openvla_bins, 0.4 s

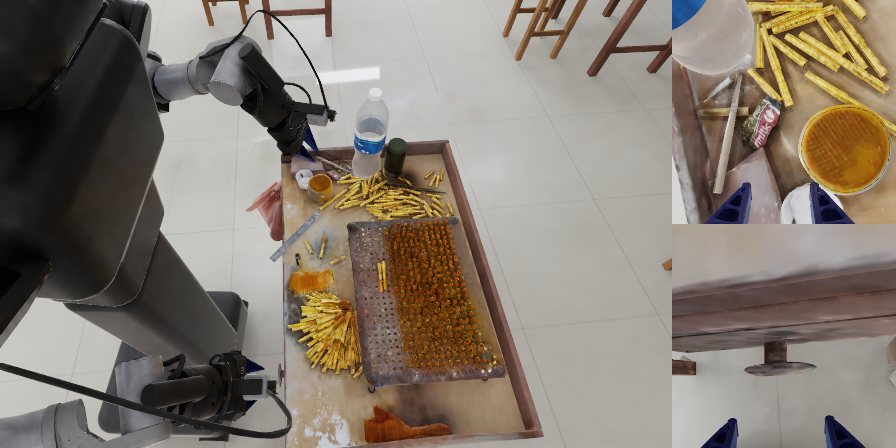R -159 332 816, 51 20 84, 6 96 -27, 44. L -53 -171 940, 52 44 73, -21 90 -39, 31. Camera 825, 0 -53 -85

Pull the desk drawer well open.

132 128 133 128 128 128 104 128 128 128 128 128 128 74
